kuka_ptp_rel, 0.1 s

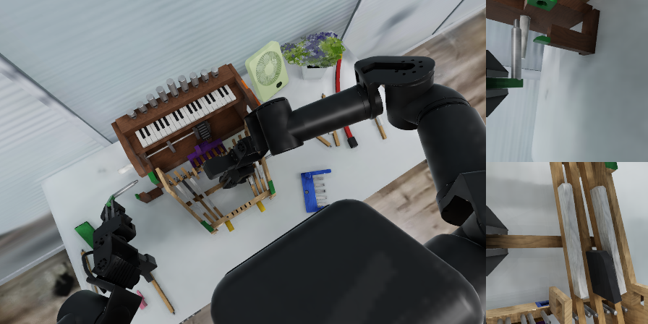R joints -66 -39 101 -105 -44 38 21, 357 -27 39, -1 49 -87, 100 -1 -2, 14. L joints -57 73 -108 -122 -97 21 -47, 435 278 127, 84 -2 -54, -5 99 -11, 12. Camera 163 28 848, 26 -16 -95, -52 -85 0

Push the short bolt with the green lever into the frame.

R: GRIP(0.0)
L: PTP_REL {A1 0.08, A2 -0.90, A3 -0.32, A4 0.44, A5 -0.79, A6 -0.12, A7 -0.85}
L: GRIP(0.0)
